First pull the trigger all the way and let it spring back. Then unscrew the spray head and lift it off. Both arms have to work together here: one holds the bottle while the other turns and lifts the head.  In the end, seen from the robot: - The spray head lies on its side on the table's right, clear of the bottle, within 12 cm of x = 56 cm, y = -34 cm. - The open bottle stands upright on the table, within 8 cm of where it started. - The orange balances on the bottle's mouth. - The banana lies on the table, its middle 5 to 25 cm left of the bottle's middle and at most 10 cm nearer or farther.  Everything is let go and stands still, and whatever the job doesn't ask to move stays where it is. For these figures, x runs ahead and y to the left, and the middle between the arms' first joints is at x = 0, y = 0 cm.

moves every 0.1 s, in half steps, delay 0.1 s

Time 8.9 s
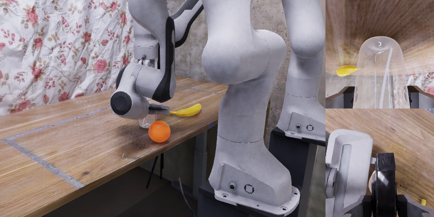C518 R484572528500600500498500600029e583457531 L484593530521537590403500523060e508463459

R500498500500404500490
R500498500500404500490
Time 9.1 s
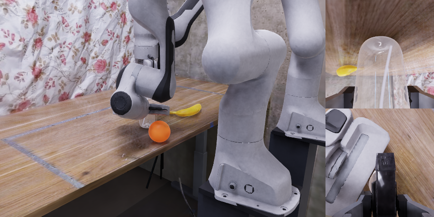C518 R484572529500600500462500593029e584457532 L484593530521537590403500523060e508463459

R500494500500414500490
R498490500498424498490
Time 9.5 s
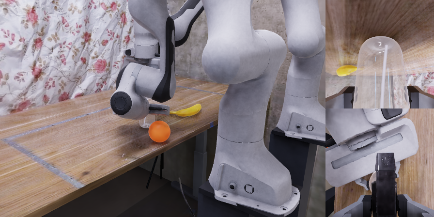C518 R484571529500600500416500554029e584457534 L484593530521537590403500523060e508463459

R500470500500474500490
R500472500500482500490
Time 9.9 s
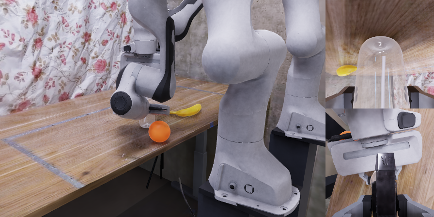C518 R483567528500600500408500538029e586456534 L484593530521537590403500523060e508463459

R500494502
R500494500
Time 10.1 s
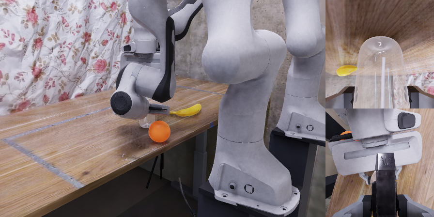C518 R483567528500600500407500538029e586456534 L484593530521537590403500523060e508463459

R500494500
R502496502
hold
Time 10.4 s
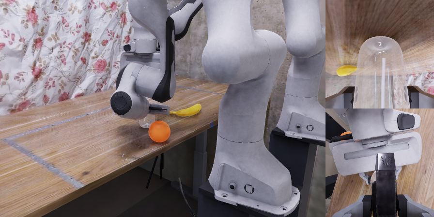C518 R483567528500600500407500538029e586456534 L484593530521537590403500523060e508463459

hold
hold
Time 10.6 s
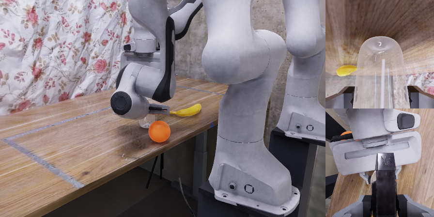C518 R484566529500600500407500538029e587456534 L484593530521537590403500523060e508463459

hold
R500476500
R500456500
R500408500
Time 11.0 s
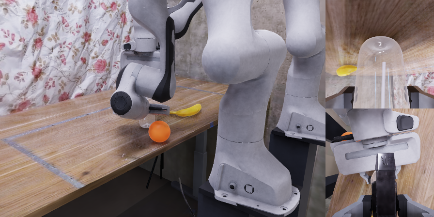C518 R483564529500600500407500538029e588455533 L484593530521537590403500523060e508463459

R500380498
R514380525498498494490
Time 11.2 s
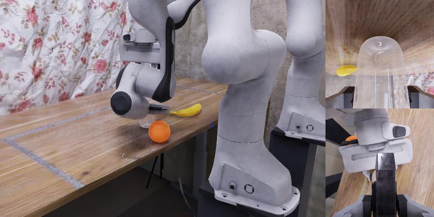C518 R483558529500600500407500538029e590453532 L484593530521537590403500523060e508463459

R530402553497494490490
R546478594493492483490 L500502500500500500518
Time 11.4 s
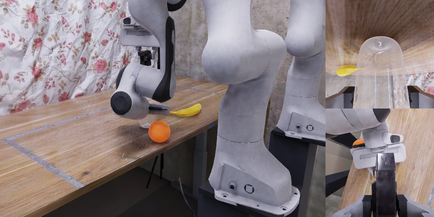C518 R485541531502600500407502537029e597449527 L484593530521537590403500523060e508463459

R553532615494490479490 L500502500500500500518
R558564619494488477490 L500500500500500500514
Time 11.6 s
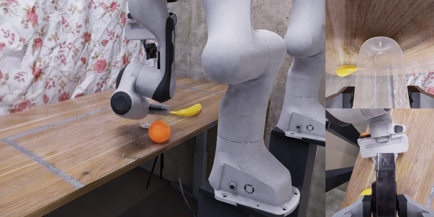C518 R491539542509600498406509534029e599449528 L484594530521538590403500523071e508464459

R554556619496486480490 L500496502
R557544617498488478490 L497492490
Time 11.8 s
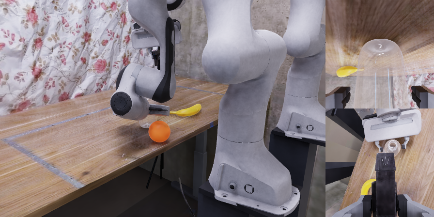C518 R497547555517598496406517529029e598450533 L484594530521538590403500523078e508464459

R556546619498488478490 L496486480
R554554621496488478490 L490474453500502502500
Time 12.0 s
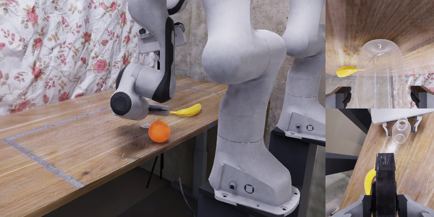C518 R504551567525597496406525524029e596452537 L484594529521538590403500523077e508463458

R554552621496488478490 L489462439500504502500
R554548619496488478490 L493440437491522515500
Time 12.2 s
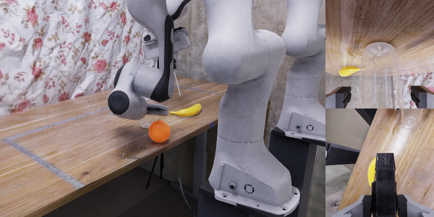C518 R509556576531595495407531521029e595454542 L483592526521539590403500523077e508462457

R554548619496488478490 L502424446484538529500
R556550621496488478490 L509424463475548540500
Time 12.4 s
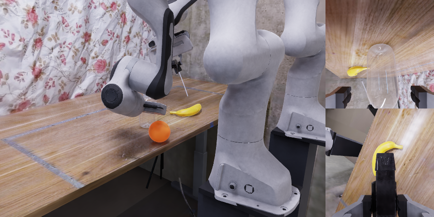C518 R516562591540591495410541515029e592458549 L481586517527544586406493533077e513456450

R556552623498488478490 L519440469474552542500
R551560615498488480490 L525474468472556542500
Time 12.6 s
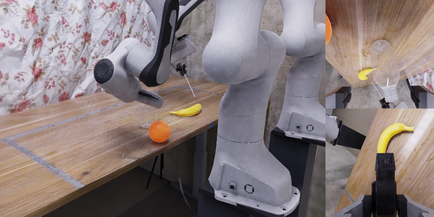C518 R523568604548588495413548510029e590463556 L482578513534557575416482551077e521451444

R547568608498488480490 L523490466472554542500
R532582577497492486490 L528508458470554542500
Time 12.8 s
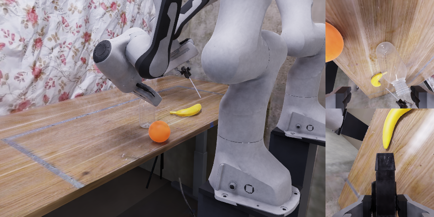C518 R529574615554584496416554506029e587468562 L484576510538569562432476569077e527448440

R518588552499496490490 L533512461472554542500
R504592520 L532520458472554542500
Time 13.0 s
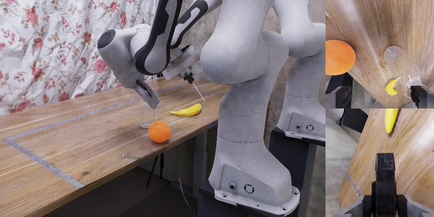C518 R532583623558581496419558503029e585475567 L487578506537581546452474584077e530447439

R499596508 L530526456472552544500
R496572502 L532530456472552544500
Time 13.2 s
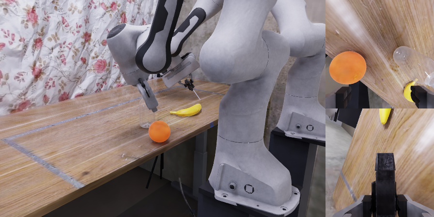C518 R533593624559581496419559503029e582480570 L490580502531590531474477594077e533446438

R498546504 L532528458472552544500
R498516506 L527524462475546538500
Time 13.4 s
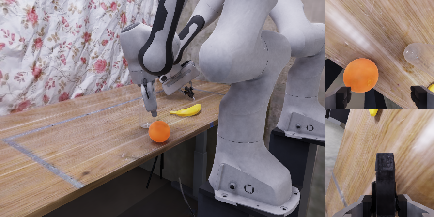C518 R533600624559581496419559503029e580484572 L493583498520596517497483599077e535446438

R500512504 L521520464479540534500
R500512502 L512512475486526523500
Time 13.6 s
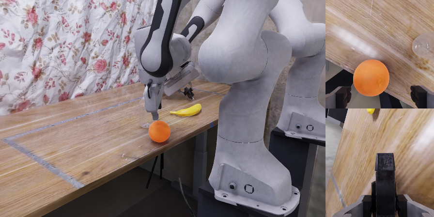C518 R533601624559581496419559503029e580485572 L495586495509599506515493599077e536446438

R498506504 L507508483491514515500
R498500504 L503502492496506506500
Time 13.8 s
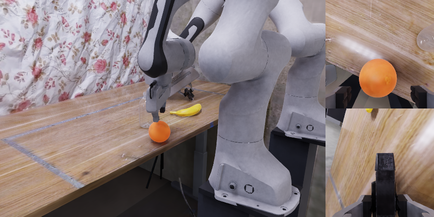C518 R533602624559581496419559503029e580486572 L496587492501600501524498597077e536445437

L502500496
hold
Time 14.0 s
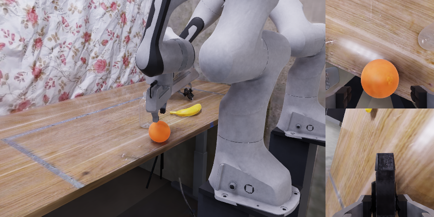C518 R532602624559581496419559503029e580486572 L496588492500600500525500597077e536445437

hold
hold
hold
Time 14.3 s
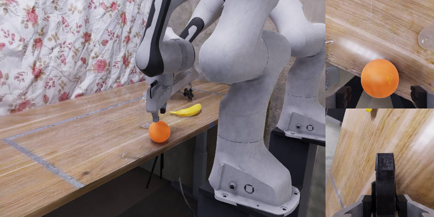C518 R533602624559581497419559503029e580486572 L497588492500600500525500597077e536445437

hold
hold
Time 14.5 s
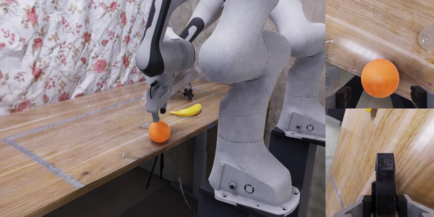C518 R533602624559581497419559503029e580486572 L497588492500600500525500597077e536445437

hold
hold
R492500501500500500529 L500508500
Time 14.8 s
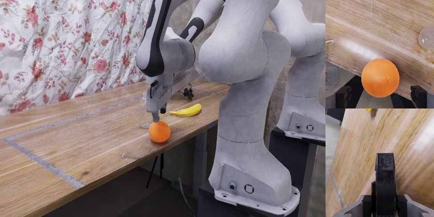C518 R533602624559581497419559503029e580486572 L497588492500600500525500597077e536445437

R484500501500500500529 L498516500
R466498501500500500523 L498536500
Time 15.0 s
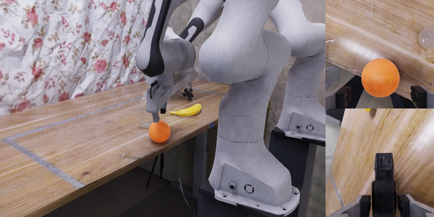C518 R532602625559581497419559503045e579486572 L497588492500600500525500597077e536446438

R454498500 L496548502
R446494502 L496546504
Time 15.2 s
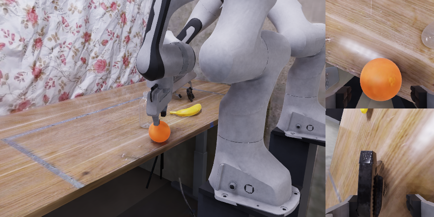C518 R529602625559581498419559503058e578487572 L497590491500600500525500597077e534446440

R446492502 L496536504
R458450497500502502508 L496520502
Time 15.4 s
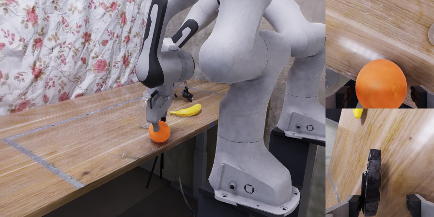C518 R522602625559581498419559503058e575491572 L497596492500600500525500597077e529449446

R473410490500504504508 L498514500
R504414450505516516512 L498508502500500500484
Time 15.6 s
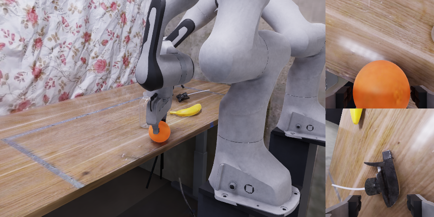C518 R519600625559581498419559504059e573493571 L497598492500600500525500597077e528450447

R529450412508526527508 L498504504500500500484
R549496388509530533506 L498502502500500500490
